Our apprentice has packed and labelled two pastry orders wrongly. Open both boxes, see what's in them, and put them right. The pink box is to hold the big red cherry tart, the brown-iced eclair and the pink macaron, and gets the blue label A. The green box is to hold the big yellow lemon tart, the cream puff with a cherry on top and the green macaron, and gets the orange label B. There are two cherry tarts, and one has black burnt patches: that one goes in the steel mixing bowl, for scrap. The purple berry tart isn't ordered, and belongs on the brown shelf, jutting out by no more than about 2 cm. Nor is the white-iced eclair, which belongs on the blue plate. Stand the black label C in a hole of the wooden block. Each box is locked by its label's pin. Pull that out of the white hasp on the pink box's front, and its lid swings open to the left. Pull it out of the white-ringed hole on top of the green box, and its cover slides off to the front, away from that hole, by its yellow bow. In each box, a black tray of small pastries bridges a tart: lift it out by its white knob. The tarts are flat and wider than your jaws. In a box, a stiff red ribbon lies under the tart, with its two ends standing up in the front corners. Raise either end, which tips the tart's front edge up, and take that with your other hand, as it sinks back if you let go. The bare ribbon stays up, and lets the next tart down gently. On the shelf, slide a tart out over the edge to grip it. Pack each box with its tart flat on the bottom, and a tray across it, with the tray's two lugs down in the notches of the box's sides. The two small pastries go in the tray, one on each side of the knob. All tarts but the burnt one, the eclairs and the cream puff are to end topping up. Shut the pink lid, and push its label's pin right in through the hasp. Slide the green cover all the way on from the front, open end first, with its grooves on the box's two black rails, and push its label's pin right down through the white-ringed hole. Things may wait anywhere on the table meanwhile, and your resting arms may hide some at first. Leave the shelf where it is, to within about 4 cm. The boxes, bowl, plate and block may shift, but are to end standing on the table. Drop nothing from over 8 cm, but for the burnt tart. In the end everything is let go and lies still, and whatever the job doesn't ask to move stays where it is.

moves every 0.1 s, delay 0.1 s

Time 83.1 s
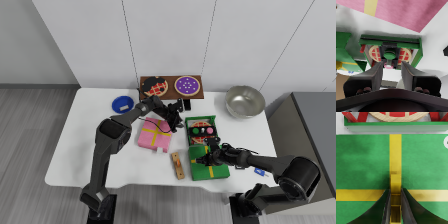C558 R560732327493595532599504511010 L528722371561580498492508599029

R507501497498500497491
R506501497498500497491
R506501497498501497491
R506501497499501497491
R506501497499501497491
R507501497498501497491
R507501497498500497491
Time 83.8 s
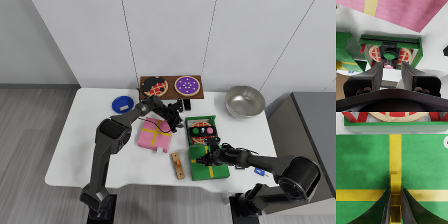C558 R560732327493595532599504510010 L528722371561580498492508599029

R507501497498500497491
R506501497498500497491
R510492496499500497491 L486495497499497501500
R514483495499501497491 L472490495498494502500
R517476494499502497491 L462486494498491503500
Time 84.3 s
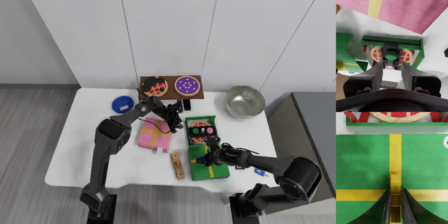C558 R560730327492594532599505511010 L525722368560580497491510599029

R517481494498502497491 L467486499499492502500
R526483498499505498491 L467489497499492502500
R536485502500507499491 L464491494498492502500
R543484505501509501491 L461491491497491502500
R535491500499506500491 L471493494498493502500
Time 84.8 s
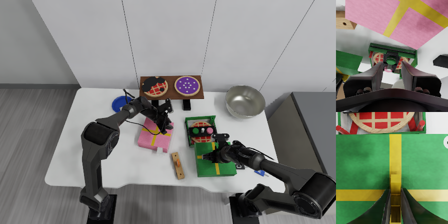C558 R569722330494593536600506503010 L511717365557582501479513597029

R533492501499506499491 L470493496499492502500
R535491506499507499491 L466492495500490502500
R540489510500509499491 L462492493500489502500
R530490507500506499491 L469493498501490502500
R530493508499505499491 L468493498502490502500
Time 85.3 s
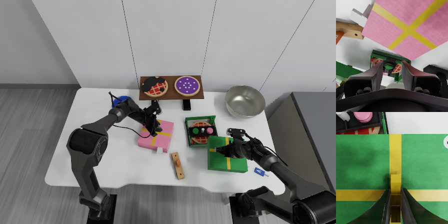C558 R584718335498592539599507491010 L497714360554584505467515593029

R535497510497505498491 L464492496502489502500
R540499512495505498491 L460491493502487502500
R528501507495503499491 L469493496502490502500
R527502507494500499491 L470493496503489502500
R531503509494499498491 L465493495504488503500
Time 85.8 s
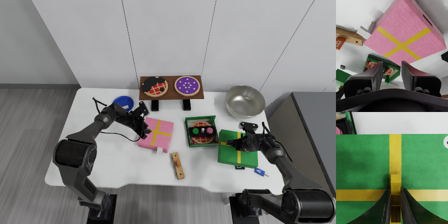C558 R595718340501593537599505484010 L485711357551585512455514588029

R537504512493498498491 L460492493504486503500
R526503507494498499491 L469493496503489502500
R526504507495496500491 L470493496504488502500
R529506509494495500491 L467493495505487503500
R535507512494493500491 L463492493506486504500
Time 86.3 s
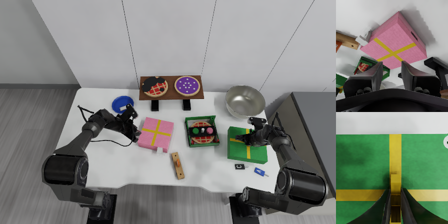C558 R609719346503594533599501486010 L473708352546586523442510581029

R524505508495494500491 L470494497505489503500
R524507507496493501491 L471494497505489503500
R527509509496492502491 L469493496506487503500
R532511512496490502491 L466492494507486504500
R522507508497492502491 L474494497505489504500
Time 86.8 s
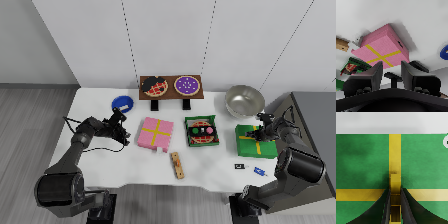C558 R623723353502595530600500495010 L461705348538586535429503570029

R516511506499493502491 L470493496506487504500
R514517506499495502491 L463491494508484505500
R511515504500496501491 L468492495507486505500
R506515501500497501491 L466492494508485506500
R500516497 L462491492509482507500
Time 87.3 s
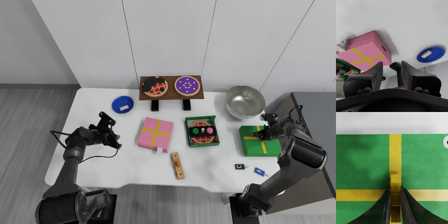C558 R629729356500596530600500501010 L450703345526584547418493557029

R497512496499499502491 L470493495508486505500
R496512495498500502491 L468492494508485506500
R497512495 L464490493509483507500
R496508498 L460488490510481508500
R496503500500500502491 L462489491510481508500
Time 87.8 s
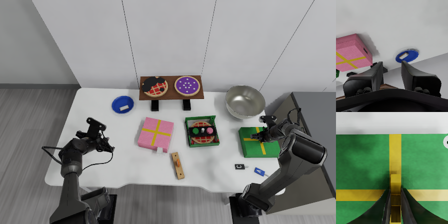C558 R629734356500596530600500501011 L437700340508580559409481537029

R496501501 L470491493508485506500
R496501500500500502523 L474492495507487505500
R497501500499500502523 L477492496506489505500
R497501499499500502516 L479492497506490505500
R496500499 L482493497505491504500
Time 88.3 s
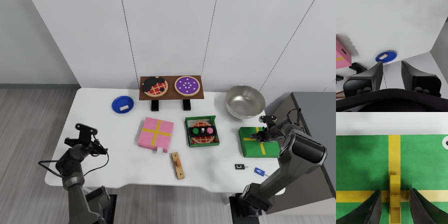C558 R629734356500595530600500500032 L427698337491575566406473518029

R497500499 L484494498504492504500
R497499499 L485494498504493504500
R496499498 L488495500504494503500
R496499498 L493498500502497501500
R497499498 L497500501500499500500
